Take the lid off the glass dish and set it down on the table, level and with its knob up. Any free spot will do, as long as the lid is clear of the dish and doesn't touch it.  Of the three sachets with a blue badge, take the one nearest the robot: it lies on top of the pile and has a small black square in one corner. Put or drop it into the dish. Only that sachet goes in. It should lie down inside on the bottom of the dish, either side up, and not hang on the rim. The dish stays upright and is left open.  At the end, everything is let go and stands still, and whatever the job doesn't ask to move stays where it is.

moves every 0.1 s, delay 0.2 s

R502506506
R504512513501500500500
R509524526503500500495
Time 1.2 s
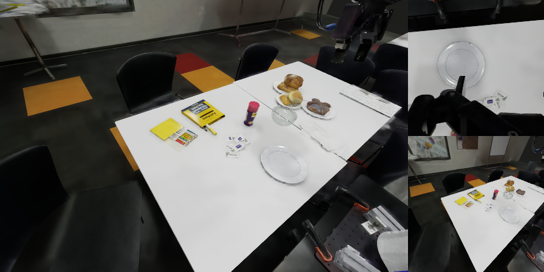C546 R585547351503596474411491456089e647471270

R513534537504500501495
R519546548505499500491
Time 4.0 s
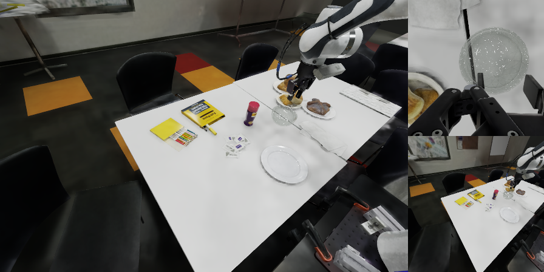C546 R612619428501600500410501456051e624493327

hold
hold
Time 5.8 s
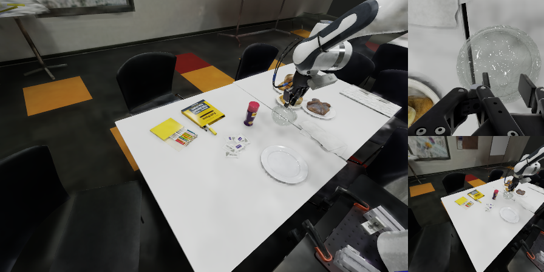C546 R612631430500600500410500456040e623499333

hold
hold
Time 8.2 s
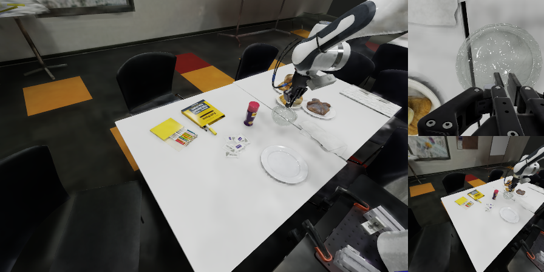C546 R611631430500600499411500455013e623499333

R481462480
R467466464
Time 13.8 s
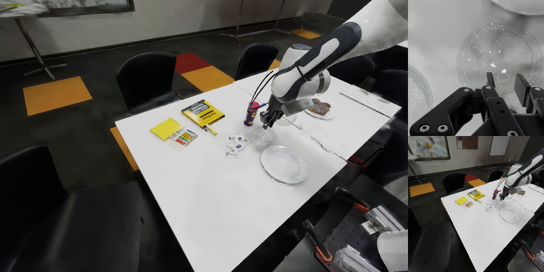C546 R583643404500600501410500456035e612496326

R486476487499526499506
R480485481499537499500
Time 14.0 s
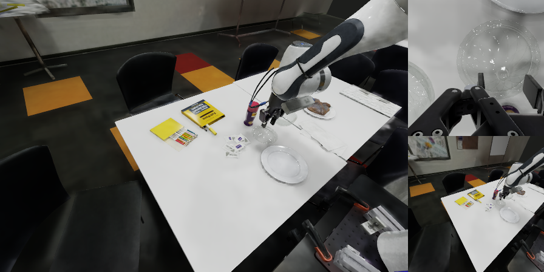C546 R582640404500600500409500458053e612495324

R475496476499545498500
R471503473499549499500
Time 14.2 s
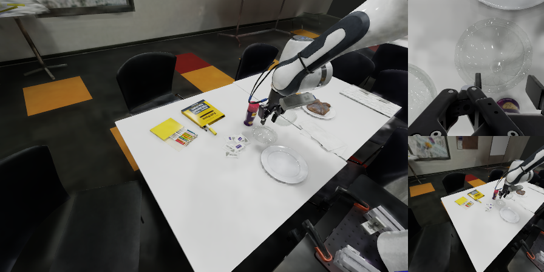C546 R580636403501600500405501470056e612494322

R467506470498551499500
R465508469498552499500
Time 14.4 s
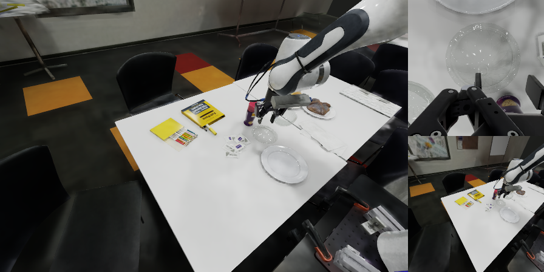C546 R576635401502600500400502491056e609493320

R461510468498552499500
R457512468499553499500
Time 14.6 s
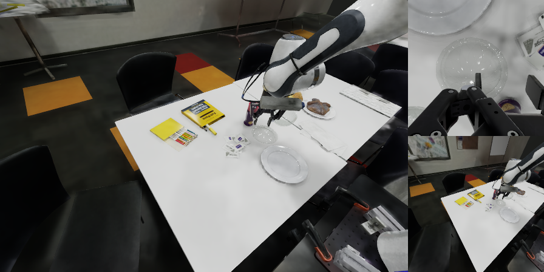C546 R571635397503600500401503517056e606493317

R457514470499552499500
R459517473498551499500
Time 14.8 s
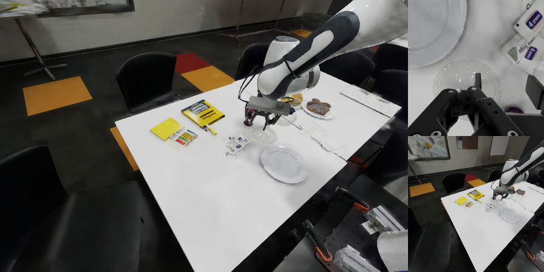C546 R565636392503600499409503541056e603493314

R467523479498539499500
R474529485498528499500
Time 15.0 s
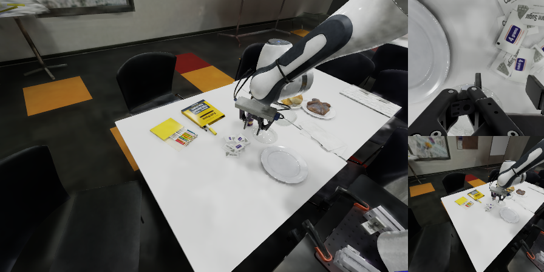C546 R558637387503600498423504563056e599494312

R485531493499517499500
R492530498499510500500
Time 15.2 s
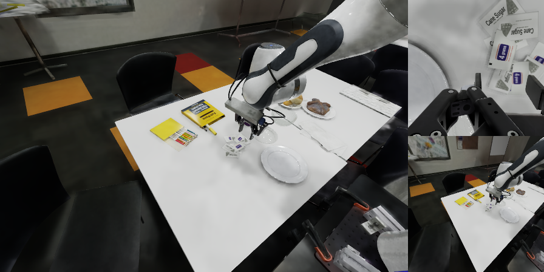C546 R552639383503600497436504577056e596496310

R496522502499505500500
R496514504500503501500
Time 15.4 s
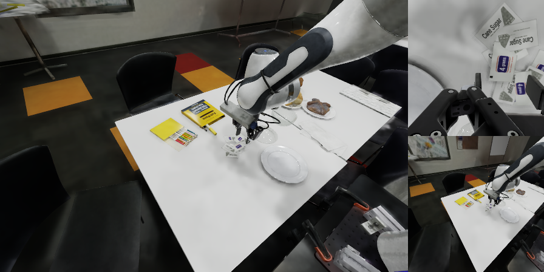C546 R550643381504600496442506582056e593498310

R496508504500503502500
R496505503500503502500
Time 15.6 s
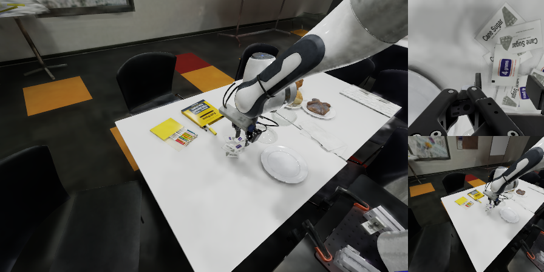C546 R550646381505600495444507582056e591500311

R496505502500502502500
R497505502500502502500
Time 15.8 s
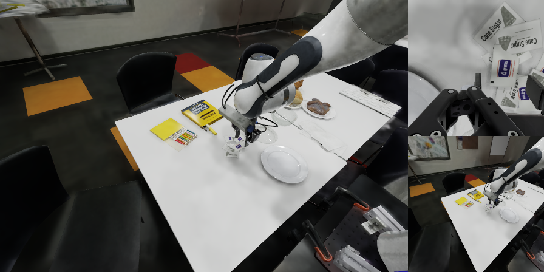C546 R550646381505600495444507583056e591501311

R498505502
R499505502
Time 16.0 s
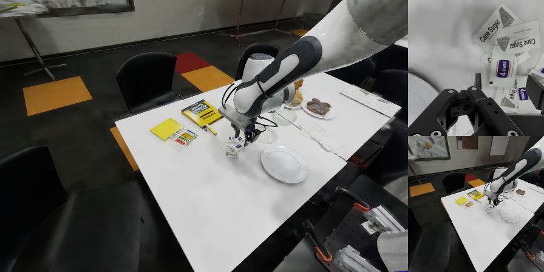C546 R550646381504600495445506583056e591501311

R499503502
R499502501
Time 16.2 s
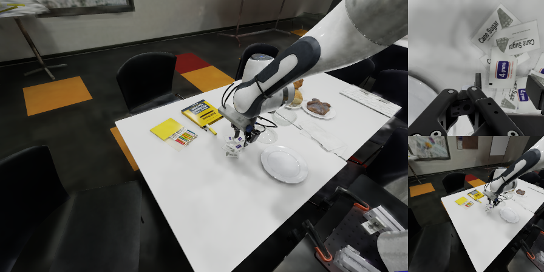C546 R550647382504600495446506584056e590501311

hold
hold
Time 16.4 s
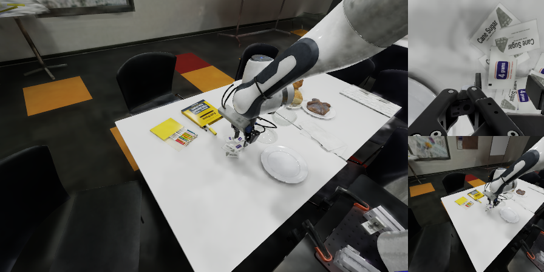C546 R550648382504600496446506584056e590502312

hold
hold
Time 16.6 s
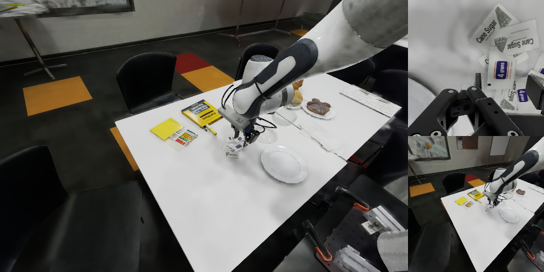C546 R549648382504600496446506584056e590502312

hold
hold
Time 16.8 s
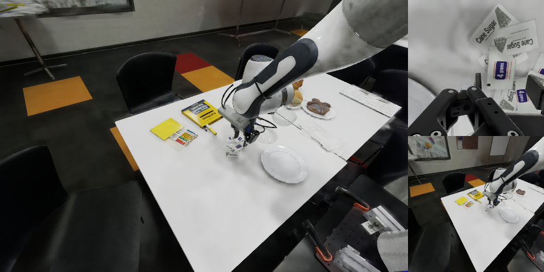C546 R549648382503600496446505584056e590502312

hold
R499504499500502500500
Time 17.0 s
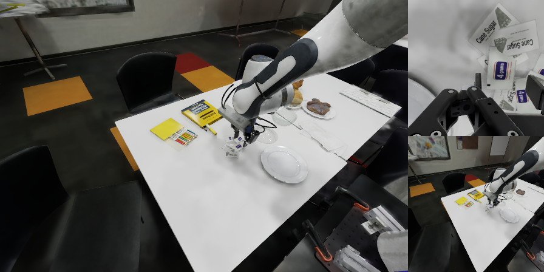C546 R549648382503600495446506584056e590502312

R498510499500503500500
R499515500
R499519500
R500518501
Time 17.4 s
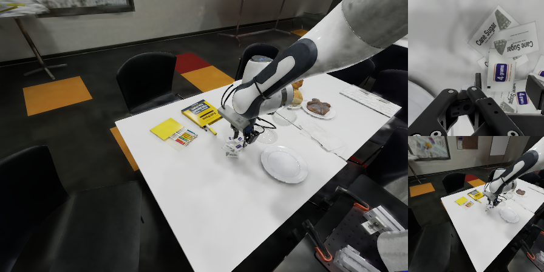C546 R549649382503600495446505584056e590502312

R500515502
R499512502
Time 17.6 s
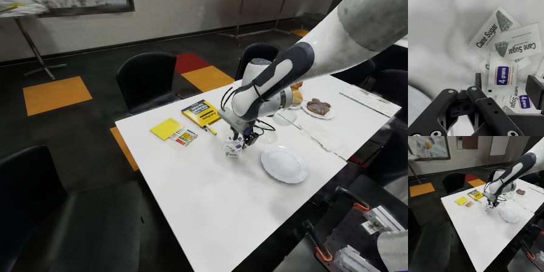C546 R549651381503600495447505584056e589503313

R499509503
R499507502
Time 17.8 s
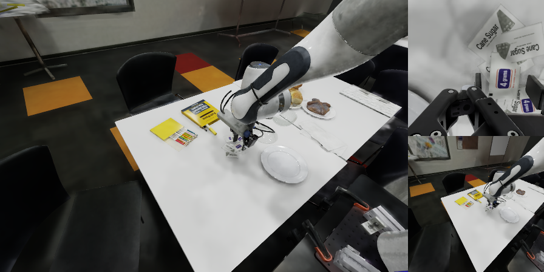C546 R549653381503600495447506585056e589505313

R499505502
R499503502
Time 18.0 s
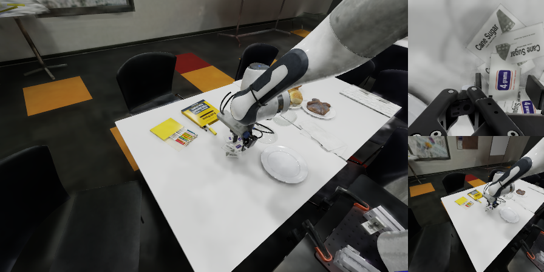C546 R549654381503600495447506585056e588506314

R499502501
R500502501
